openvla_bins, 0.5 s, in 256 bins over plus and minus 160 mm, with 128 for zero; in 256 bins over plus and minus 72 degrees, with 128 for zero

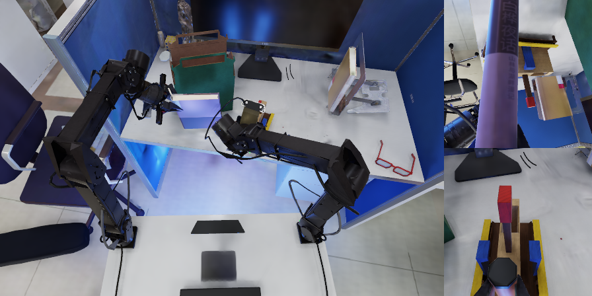R 107 -94 861, 35 -48 81, 92 35 -19, 17. L -130 -133 802, 70 24 67, 0 -94 33, 19. Camera 858, 1 -50 -86

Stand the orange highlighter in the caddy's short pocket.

127 134 137 128 128 128 0 128 128 128 128 128 128 0
